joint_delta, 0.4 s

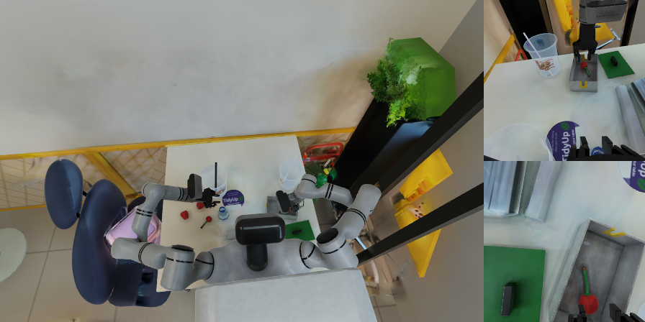R joints 41 75 -131 -107 -118 -80 139, 305 -217 71, 14 3 -99, 97 21 15, 39. L joints -21 -80 89 96 85 84 -113, 321 141 193, 14 -67 -73, -98 -1 -17, 26. Camera -148 41 1277, 52 -3 -85, -9 -100 -2

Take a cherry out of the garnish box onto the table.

R527537458496439463558501 L500499501500500499500499
